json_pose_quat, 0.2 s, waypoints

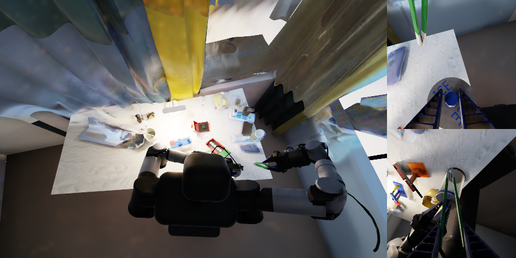R 169 -404 241, -7 58 -81, -82 -49 -28, 32. L 140 -264 144, -6 -79 -61, -100 8 0, 26. Camera 42 21 1297, 30 0 -95, 3 -100 1
{"right": {"position": [0.169, -0.404, 0.241], "rotation": [0.254, -0.847, 0.435, 0.172], "gripper": 0.032}, "left": {"position": [0.140, -0.264, 0.144], "rotation": [0.324, 0.608, -0.661, 0.299], "gripper": 0.026}}

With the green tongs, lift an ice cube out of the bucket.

{"right": {"gripper": 0.000}, "left": {"position": [0.139, -0.264, 0.145], "rotation": [0.325, 0.608, -0.660, 0.298], "gripper": 0.040}}
